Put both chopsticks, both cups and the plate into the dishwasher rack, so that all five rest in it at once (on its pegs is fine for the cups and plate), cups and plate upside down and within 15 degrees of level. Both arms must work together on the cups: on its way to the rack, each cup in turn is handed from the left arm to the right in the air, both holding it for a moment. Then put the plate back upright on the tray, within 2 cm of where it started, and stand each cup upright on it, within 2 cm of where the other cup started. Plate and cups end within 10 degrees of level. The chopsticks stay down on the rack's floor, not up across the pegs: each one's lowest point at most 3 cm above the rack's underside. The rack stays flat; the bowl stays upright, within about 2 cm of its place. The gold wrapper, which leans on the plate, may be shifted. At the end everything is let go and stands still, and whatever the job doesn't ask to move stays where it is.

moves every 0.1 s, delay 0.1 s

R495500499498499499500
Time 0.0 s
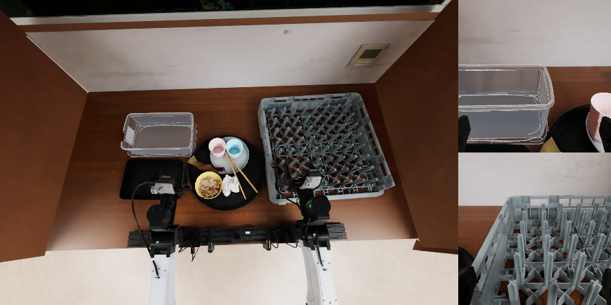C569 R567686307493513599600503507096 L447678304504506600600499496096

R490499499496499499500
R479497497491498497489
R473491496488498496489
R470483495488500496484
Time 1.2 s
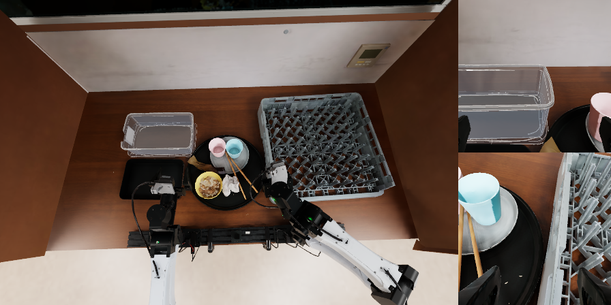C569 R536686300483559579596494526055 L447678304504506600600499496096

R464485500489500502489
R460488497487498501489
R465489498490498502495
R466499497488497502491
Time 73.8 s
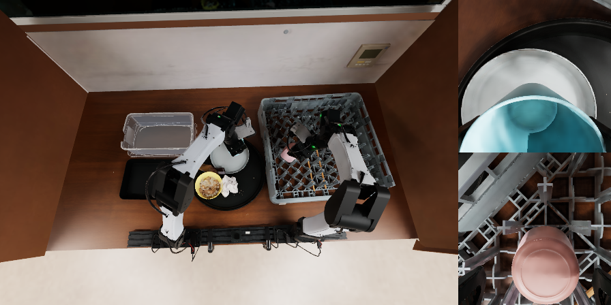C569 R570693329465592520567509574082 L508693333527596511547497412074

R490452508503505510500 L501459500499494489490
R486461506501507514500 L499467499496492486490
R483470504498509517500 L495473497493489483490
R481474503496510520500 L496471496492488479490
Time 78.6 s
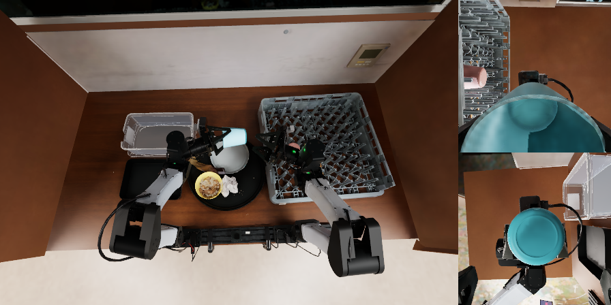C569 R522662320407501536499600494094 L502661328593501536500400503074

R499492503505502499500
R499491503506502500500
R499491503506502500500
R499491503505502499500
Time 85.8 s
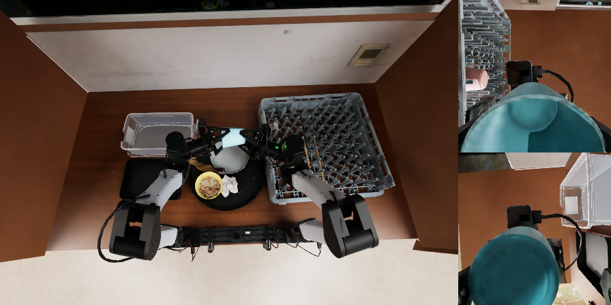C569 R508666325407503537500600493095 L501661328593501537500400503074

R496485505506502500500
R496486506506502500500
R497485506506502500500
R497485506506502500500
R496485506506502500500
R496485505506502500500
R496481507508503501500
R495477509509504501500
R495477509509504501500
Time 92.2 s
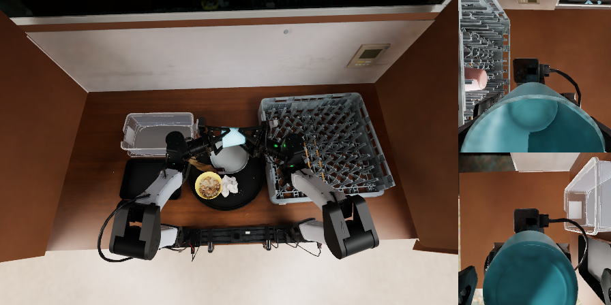C569 R507663326408501538500600498095 L501661329593501537500400502074

hold
hold
hold
R500500500500500501460
R500500500499500501460
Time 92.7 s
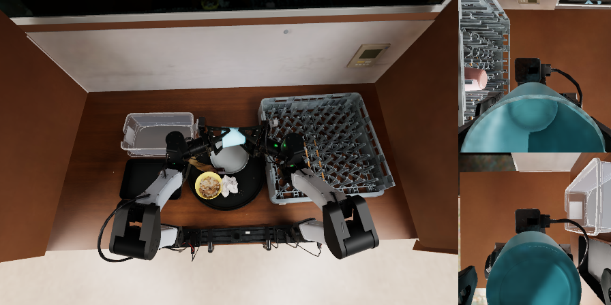C569 R507663327408501538500600498075 L501661329593501537500400502074

R501500500499500500460
R501503500498500500460
R501503500498500500460
R501504500498500500460
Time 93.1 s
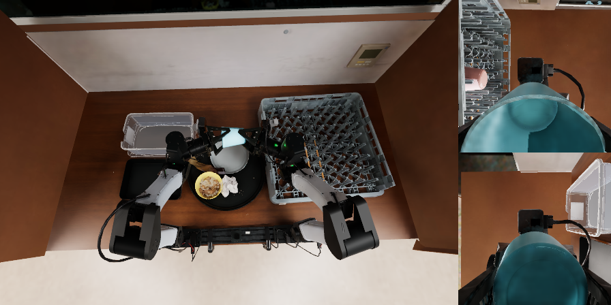C569 R507662327408500538500600499063 L501661329593501537500400503074

R501503500
R501503500
R501503500 L500500500500500500522
R501503500 L500500499500500500522
R501503500 L500500499500500500518
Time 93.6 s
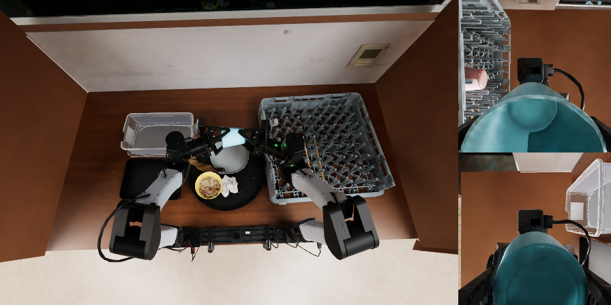C569 R507662327408501538500600499063 L501661329593501537500400503094

R501502500
R501502500
R501502500
R501502500
R501502500
R505502500
R509502500
R519502499 L499500500
R528502499 L497501500
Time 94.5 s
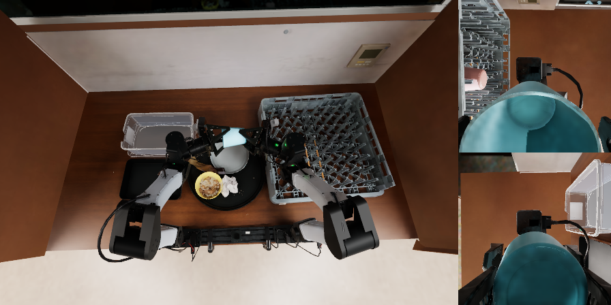C569 R510662328408500539500600498063 L501661329593501537500400502094

R534503495501498497490 L494501499500500501500
R534507491501495494490 L492502499500500502500
R530507486505492489490 L491503498502500507500
R525503484511489486490 L492505497504501511500
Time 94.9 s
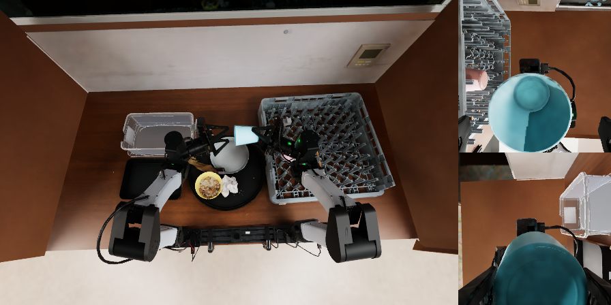C569 R522665328409508540505599490063 L499663328592505538503400506094

R521493484520486483490 L496500497510502516495
R520486486527485481490 L498492500516503520495
R520485487532484480490 L500487503521503522494
R520486491535483480490 L501486506524503524500
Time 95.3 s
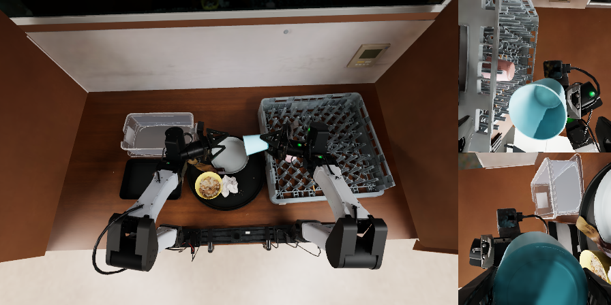C569 R530668321408526529524596487063 L498667325591523535521403508089

R521489495536482480490 L501490507523502525494
R522496498534482479490 L503492506522503526500
R523501499533483478490 L502493507521502526495
R524503499531484477490 L501493508520502526500
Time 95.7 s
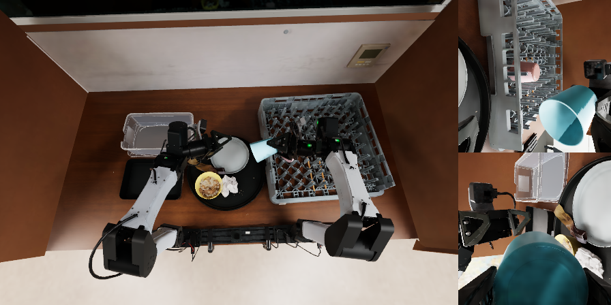C569 R537665316410539520542590510063 L499669324584541535546411495082

R525506498527485477490 L500494508519501526494
R526507498523485477490 L500494508518501526500
R526509497520486477490 L499495508517501527495
R527509496518486477490 L498495508516501527500
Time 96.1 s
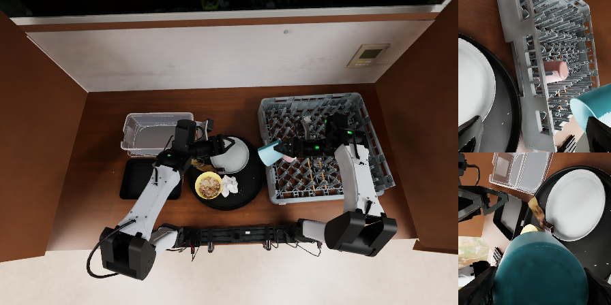C569 R545666314419555519558574534063 L499671323572558538567427484075

R527509494516487477490 L498495509516500527495
R528508494515487477490 L498496509515500526500
R528507493514487477490 L497497508514499526494
R528505492514487477490 L496498508514499527500
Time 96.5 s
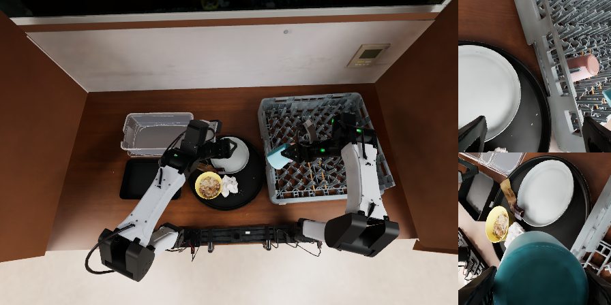C569 R553669312431570518568555549063 L500672322557570543582449474069

R527503491514487477490 L496498509513499527495
R528503490513488477490 L496498510513499527500
R528503490512488477490 L497501509512499527494
R528503489512488477490 L498505507510500527495
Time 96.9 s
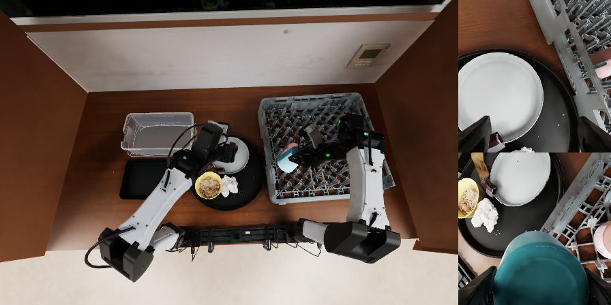C569 R562670309446582521572532562063 L500673321539577550591475467062

R527505489511488478490 L502508504508503526492
R526507488509489479490 L506509502507506525494
R522517489506491482490 L511512499505510524490
R518525491504492486490 L514514496504512523493
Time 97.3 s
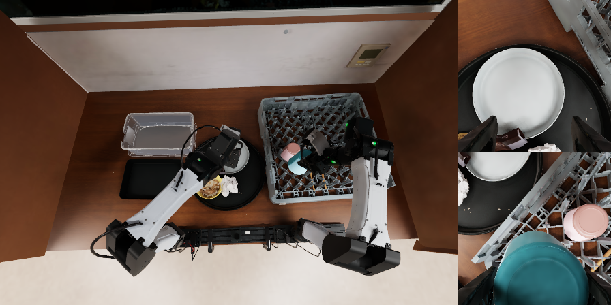C569 R569669306463589527570508571063 L503677318523582552591500459051

R512531492500494491490 L516515495503514523490
R507532494499496495490 L518515494502514523493
R503526495498497497490 L519515494502515522490
R502520495 L519515494502515521493
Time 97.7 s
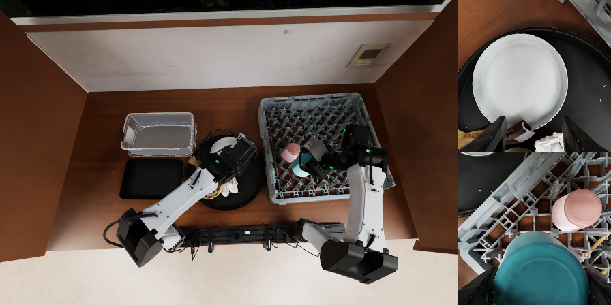C569 R572678305468591527567501574063 L508684314513587548581519444038

R501513496 L518517494502514521491
R500509496 L518518494502513520494
R500507497 L514520497503510516494
R500507497 L510520500503507511500
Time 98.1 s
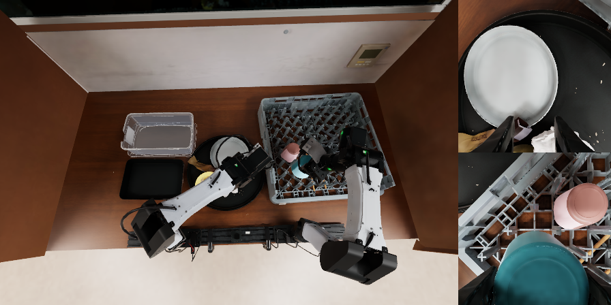C569 R573679305469591527567501575063 L513691309503589546566533432029

R500507497 L506517503503505508500
R500507497 L501520502501503507500
R500507497 L498523500500502507500
R500507497 L496524499499501506500
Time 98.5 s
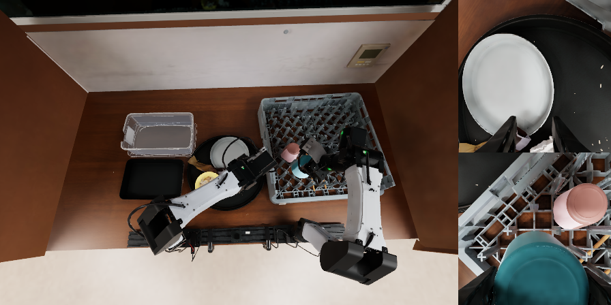C569 R573679305469591527566501575063 L516693310503587549562537431027

R500505497 L497523499499500506500
R500503498 L497522498499500506500
L497519498499500505500
L497519498499500505500
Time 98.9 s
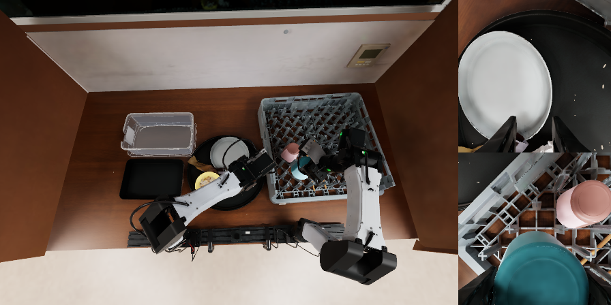C569 R573681304469591526566502575063 L516697310503587549561538431027

L497519499499500505500
L497518499499500505500
L496517498498500505500
L496514498499500505500
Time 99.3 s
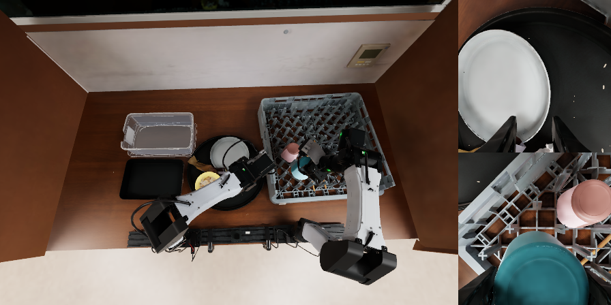C569 R573681304469591526566502575063 L516698310502587549561538431027

L497513499499500505500
L497513499499500505500
L497513499499500504500
L497512499499500504500
L497512499499500504500
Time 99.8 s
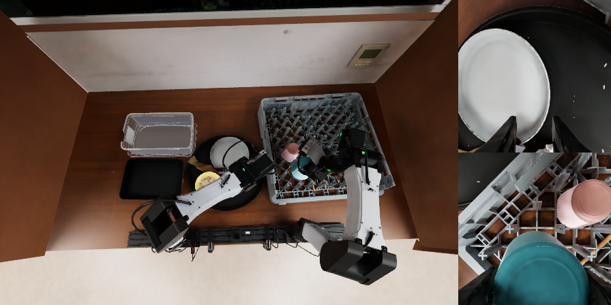C569 R573681304469591526566502575063 L516699310502587549561538431027

L496511498499500505500
L496512498499500505500
L496512499499500505500
L497511498499500504500
L497511498499500504500
L496512498499500505500
L496512498499500505500
L496512498499500504500
L497511498499500504500
L497511498499500504500
L497510499499500504500
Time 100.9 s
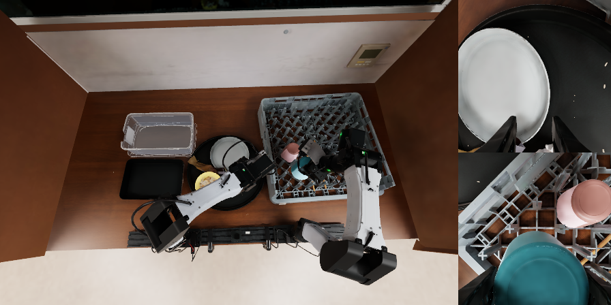C569 R573681304469591526566502575063 L516699310502587549561538431027

L497510499499500504500
L497510499499500504500
L497510499499500504500
L497510499499500504500
L497509499499500504500
L498507499499500503500
L498504499
L499503498
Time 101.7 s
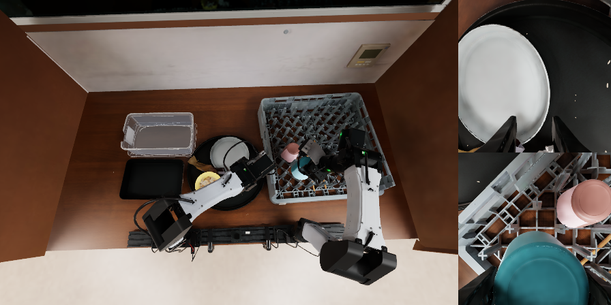C569 R573681304469591526566502575063 L515701310500587549560539430027

L499502498
L499502498
L498502499
L498502499
R500501501 L498506499
R500502501501500501490 L499509500
R500507500 L499518502
R499511499501500502490 L499525503
R498517499501500503490 L497532504
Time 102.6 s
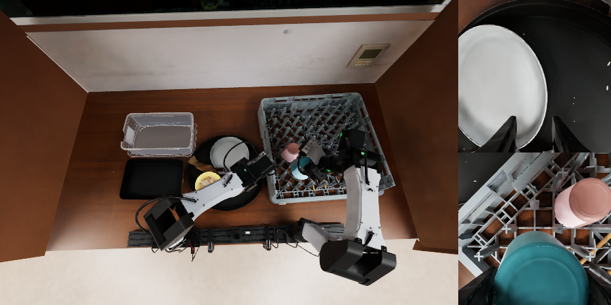C569 R573683304469591527567501575063 L516705311501587549560539430027

R497522500501500503490 L496535505
R496527499501499503490 L497533507
R495529498500499503490 L495530508
R496527498500499503490 L495522508
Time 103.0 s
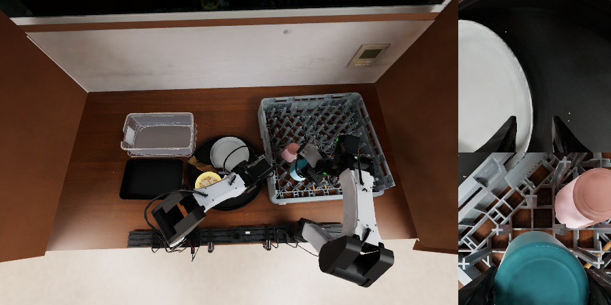C569 R573692305469591528567500574063 L517716312501587549559539430027

R496523498 L495516507
R496520499 L496511506
R496513499 L497508505
R496511499 L497507503
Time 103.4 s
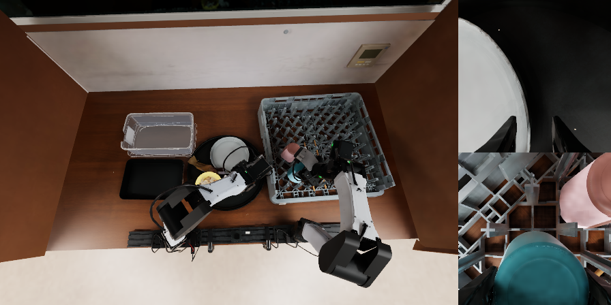C569 R573699304469590529567499574063 L516719314500587549559540430027

R496511500 L497506503
R496512499498499503490 L497505503
R496512499498499503490 L497505503
R496511499498499502490 L497506502
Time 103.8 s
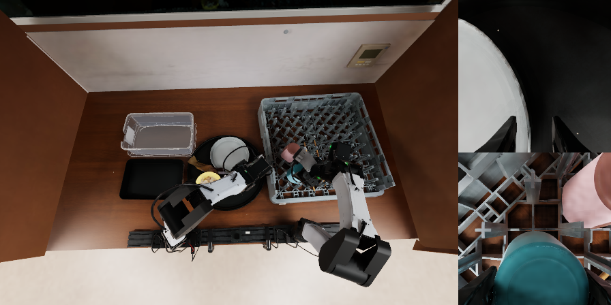C569 R573702304468590529567499575063 L516720314500587549559540430027

R496510499 L497505502
R497510499 L497505502
R497508499 L497504502
R497506499 L497504501
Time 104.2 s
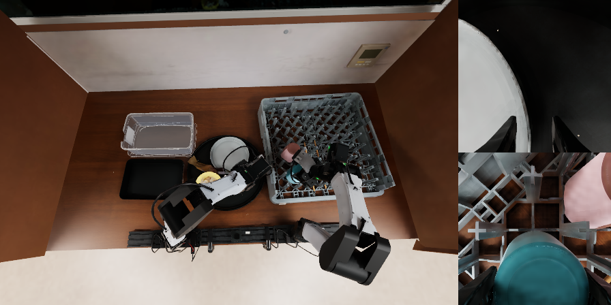C569 R573704304468590529567499575063 L516720314500587549559540430027

R497504499 L498504501
R497504499 L497504501
R497503499 L498504501
R497503500 L498504501
R497503500 L498504501
R497503500 L498503501
R497503500 L498503501
R497503500 L498503501
R497503500 L498503501
R497502500 L498503501
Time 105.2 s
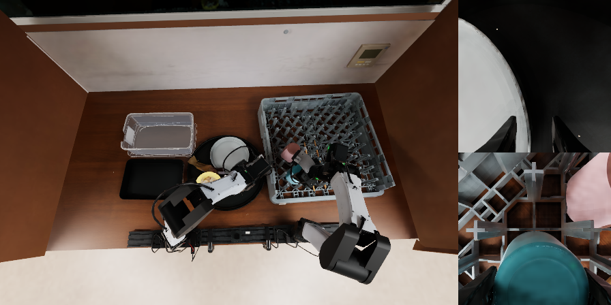C569 R573705304468590528567500575063 L516720314499587549559540430027

R498501500 L498503501
L498503501
L499502500
hold
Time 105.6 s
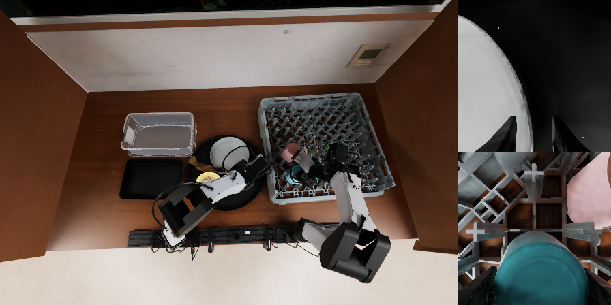C569 R573705304467590528566501575063 L515721315499587549559540430027

hold
hold
hold
hold
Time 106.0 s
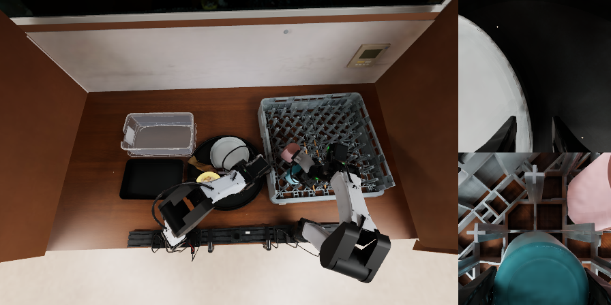C569 R573705304467590528566501575063 L515721315499587548559539430027

R500501499499501500520 L500500500500500500473
R500500499500501500520 L500500500500500500473
R500500499500501500517 L500500500500500500492
hold
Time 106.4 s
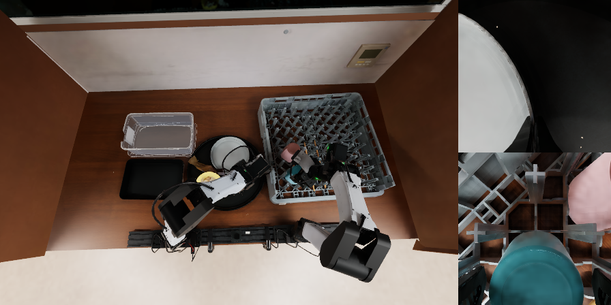C569 R573705304467590528566501575081 L515721315499588548559539430004

hold
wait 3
R501494501 L500497500
R501491502 L500494500
R501479503 L500485500
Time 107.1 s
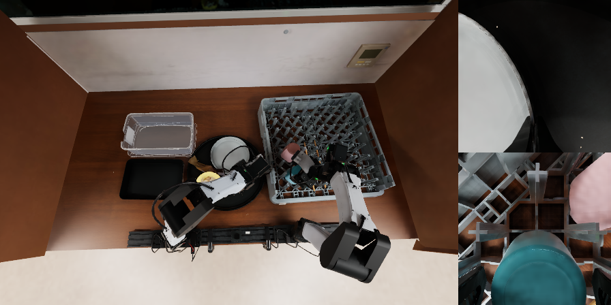C569 R573705304467590528566501575081 L515721315499588548559539430004

R502467506 L501476500
R504451512503501500500 L502462502
R504443513504501500500 L507449505503500497497
R499447513502503502500 L511436510505501494497
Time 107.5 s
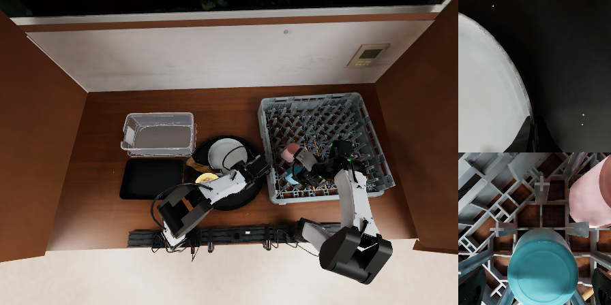C569 R572694303466591525566505575081 L511719311493590542556539427004

R496454514500504505500 L513426514508502492497
R490467515496508510500 L509428515508507491497
R485478517493510514500 L503434514507512492497
R480485517490512517500 L497444513506518494497
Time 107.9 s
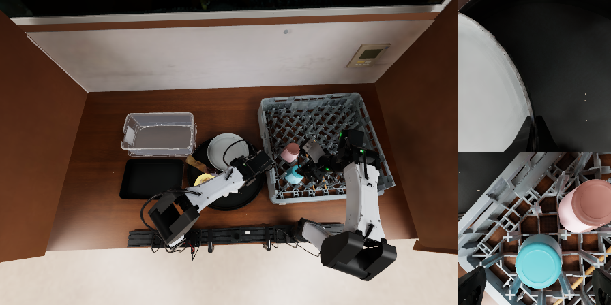C569 R571683307461589524571512569081 L512704313498590544554538425004

R478486517489513518500 L495451512505523495497
R476486517489513519500 L493455510505527496497
R476486517488514520500 L492459507504529497497
R475486517488514521495 L491463504504531497497
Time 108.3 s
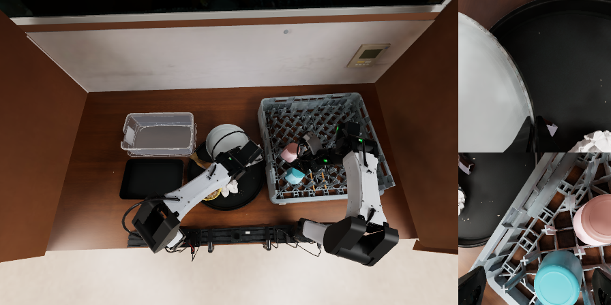C569 R565682310448583519575534557081 L508694317511589544539537416004

R475486518488514521495 L490467502503532498497
R474485518488514521500 L490468500503532498497
R475484518487514521500 L490468499503532498497
R475484517487514521500 L494466500504531497497
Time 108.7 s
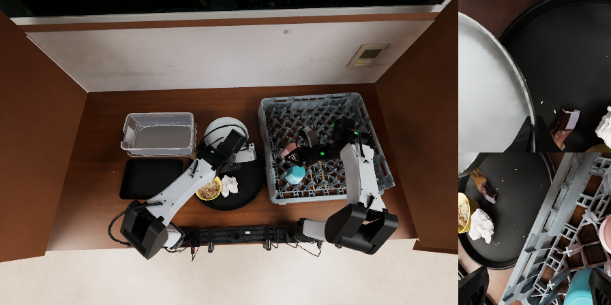C569 R558680314435574517573555539077 L502690319521591537515534407004

R475485518487514521500 L497462502505529496497
R475485519488514521500 L503460504507523494497
R475485518486513522500 L506461505508518493497
R475487516485513523495 L508467503507512494497
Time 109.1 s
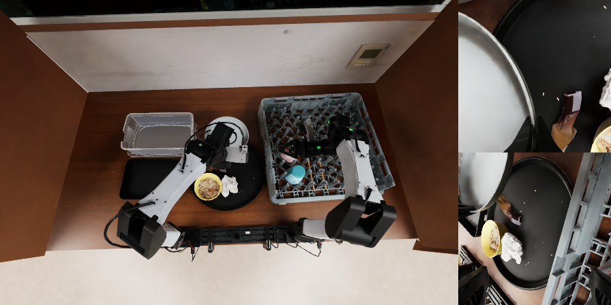C569 R552677319425562520566572522077 L498687318528592529494531405004

R474489515484513523495 L507469504507508494497
R474490512483513523500 L508471504507505494497
R474491509480513523500 L506472505507503495497
R473492508481511521500 L506472505507502495497
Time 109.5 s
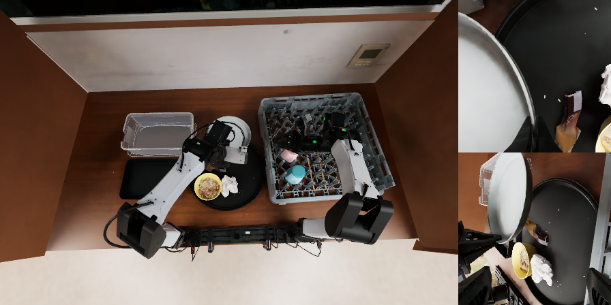C569 R545675325416548526552585507073 L499686318531591527489532406004

R474491505483509518500 L506472505507502495497
R478491501485507514500 L506472505507501495497
R481492499488505510500 L506472505507501495497
R484494499491503507500 L506472505506501495497
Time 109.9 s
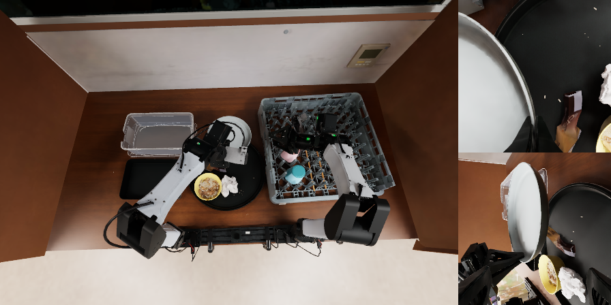C569 R539674329413539529539592493073 L499686318531591527489532406004

R485496499493501505500 L506472505507501495497
R487497499495501504500 L506472505507501495497
R489497499497500503500 L506473505507501495497
R489497499497500502500 L506473505506501495497
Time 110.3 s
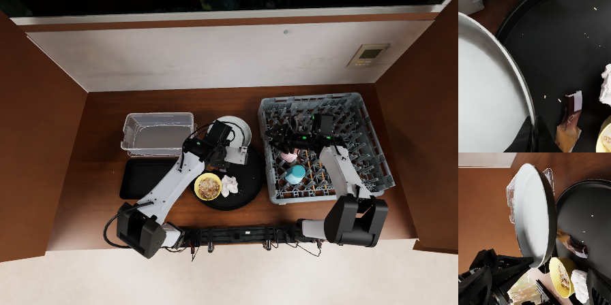C569 R536674329412537529535593487073 L499686318531591527489532406004

R488497500 L506473505506501495497
R490498499 L506472505507501495497
R493499498 L506473505507501495497
R496498499 L506473505506501495497
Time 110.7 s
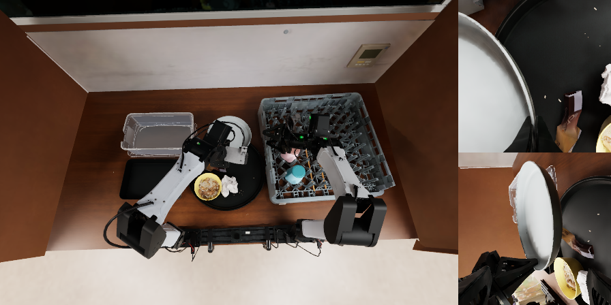C569 R534674330411536528533593485073 L499686318531591527489532406004

R496497499 L506473505506501495497
R496497499 L506473505507501495497
R496497499 L506473505507501495497
R496497499 L505473505506501495497
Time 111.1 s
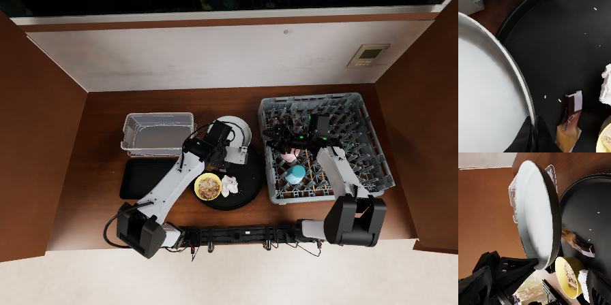C569 R534674330411536528533593484073 L499686318531591527489532406004

R496497499 L506473505506501495497
R498498500 L506473505506501495497
L506473505507501495497
L506473505506501495497
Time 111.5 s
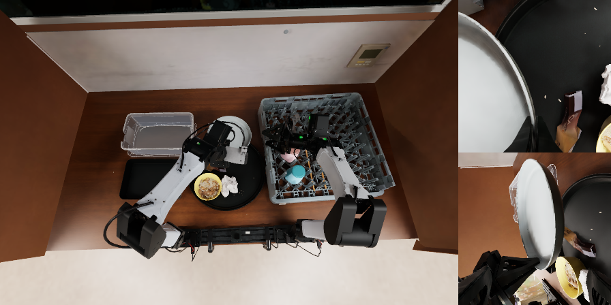C569 R533673329411536528533593485073 L499686318531591527489532406004

L506473505506501495497
L506473505506501495497
L505473505506501495497
L506473505506501495497
L506473505506501495497
L506473505507501495497
L506473505507501495497
